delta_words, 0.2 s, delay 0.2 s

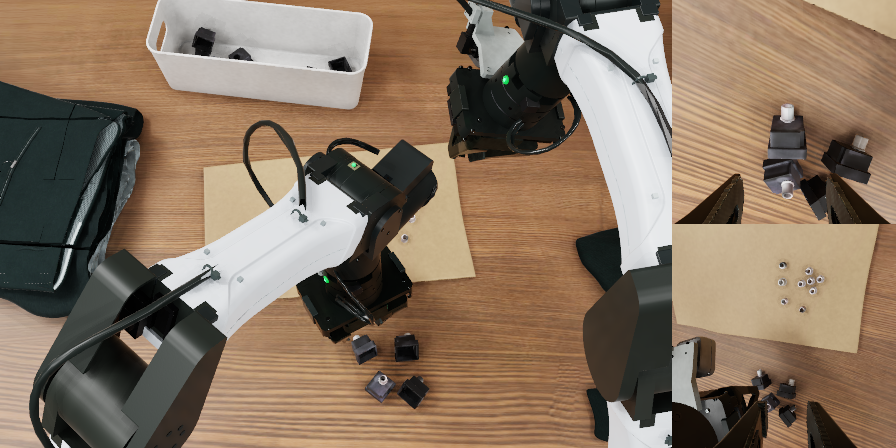R 115 695 403, -34 94 2, 93 34 11, 22. L 9 841 268, 6 98 -17, 88 2 47, 41. Camera 910, -2 91 42, 100 2 0

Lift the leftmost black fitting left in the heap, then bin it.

R open 1 L right 2 down 1 near 7 tipaway 1 ccw 1 open 1
